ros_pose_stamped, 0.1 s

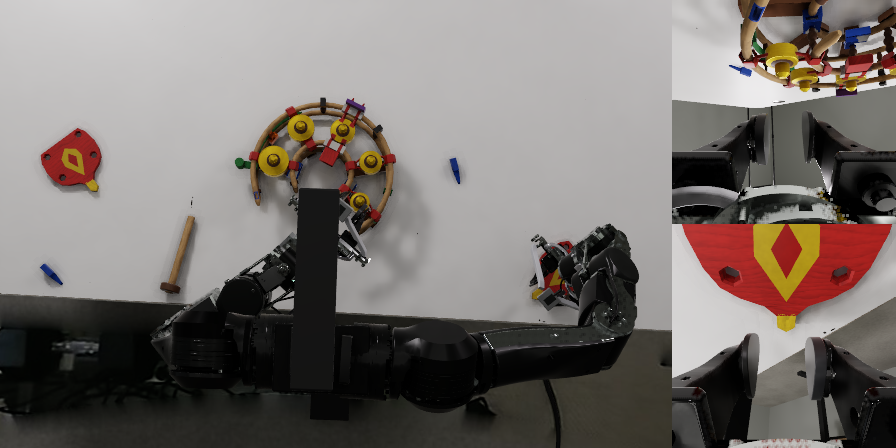R 142 -383 37, -33 38 -86, -75 -66 0, 38. L 263 -31 140, 71 -50 -50, 60 80 4, 31. Camera 10 -17 1560, 15 1 -99, 7 -100 0
right_pose: {position: {x: 0.1420, y: -0.3825, z: 0.0374}, orientation: {x: -0.879, y: 0.400, z: 0.236, w: 0.110}}
right_gripper: {position: 0.0376}
left_pose: {position: {x: 0.2631, y: -0.0308, z: 0.1398}, orientation: {x: 0.282, y: 0.820, z: -0.138, w: 0.479}}
left_gripper: {position: 0.0307}

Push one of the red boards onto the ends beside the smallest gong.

right_pose: {position: {x: 0.1401, y: -0.3804, z: 0.0305}, orientation: {x: -0.879, y: 0.398, z: 0.239, w: 0.108}}
right_gripper: {position: 0.0384}
left_pose: {position: {x: 0.2629, y: -0.0310, z: 0.1396}, orientation: {x: 0.283, y: 0.820, z: -0.138, w: 0.479}}
left_gripper: {position: 0.0315}
